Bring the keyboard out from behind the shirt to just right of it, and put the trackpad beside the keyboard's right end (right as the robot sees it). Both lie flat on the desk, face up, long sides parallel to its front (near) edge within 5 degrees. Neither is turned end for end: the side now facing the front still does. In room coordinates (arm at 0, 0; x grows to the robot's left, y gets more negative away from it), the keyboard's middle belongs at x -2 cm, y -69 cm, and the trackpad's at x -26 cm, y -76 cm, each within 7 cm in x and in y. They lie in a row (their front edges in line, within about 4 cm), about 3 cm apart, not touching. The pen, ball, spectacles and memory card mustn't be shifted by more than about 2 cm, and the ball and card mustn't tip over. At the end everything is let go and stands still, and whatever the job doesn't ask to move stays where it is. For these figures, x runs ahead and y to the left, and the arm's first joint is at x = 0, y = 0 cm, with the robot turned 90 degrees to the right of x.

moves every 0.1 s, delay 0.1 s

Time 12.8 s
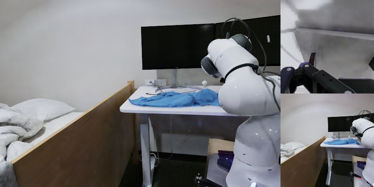C514 R702576528550586513452514586088e602502423

R501498476499489502500
R503498474499489502500
R503498473499489502500
R504498474499489502500
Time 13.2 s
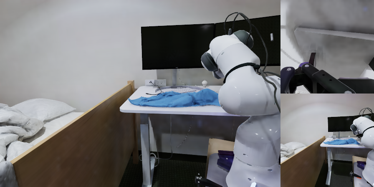C514 R704576525549585519444514582088e601498421

R505498474499488502500
R507498475499488502500
R508498475499488502500
R507498476499489501500
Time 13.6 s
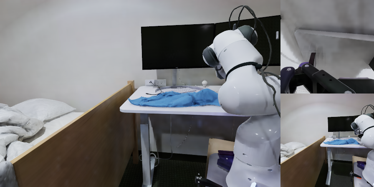C514 R707576521548585524437514576088e603493419

R507498477499489501500
R503498481499492501500
R500498484499494501500
R499498488498496501500
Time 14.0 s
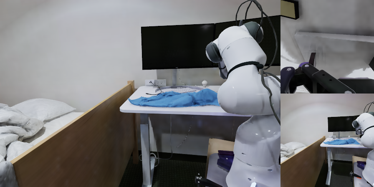C514 R709576517546585527431514571088e605490417

R498498490498497501500
R498498491499497501500
R498498491499497501500
R498498491499497501500
R498498491498497501500
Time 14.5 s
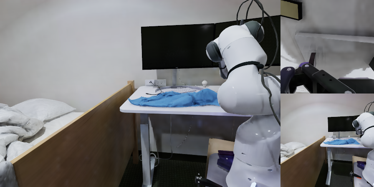C514 R709576517546585528431514571088e605489416

R498498491498497502500
R498498491499498502500
R498498492
R498498493
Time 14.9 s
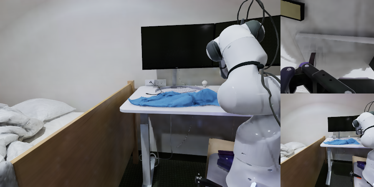C514 R709576516545585528430514570088e605489416

R498498494
R498498494
R498498494
R498498494
R498498494
R499498494
R499498495
